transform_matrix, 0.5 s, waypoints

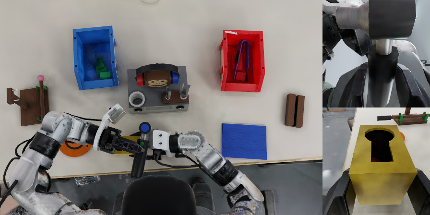R 211 72 60, 1 96 -27, 100 -2 -2, 48. L 189 46 169, -32 -95 0, -10 4 99, 28. Camera 89 -1 922, 26 0 -97, -2 -100 0
right matrix: 0.021 1.000 0.011 0.211 0.270 -0.016 0.963 0.072 0.963 -0.018 -0.270 0.060; gripper: 0.048
left matrix: 0.942 -0.102 -0.320 0.189 -0.318 0.035 -0.947 0.046 0.108 0.994 0.001 0.169; gripper: 0.028

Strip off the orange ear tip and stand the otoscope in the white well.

right matrix: 0.009 1.000 0.004 0.209 0.271 -0.007 0.962 0.074 0.962 -0.008 -0.271 0.035; gripper: 0.037
left matrix: 0.941 -0.100 -0.324 0.188 -0.322 0.033 -0.946 0.045 0.106 0.994 -0.001 0.168; gripper: 0.014
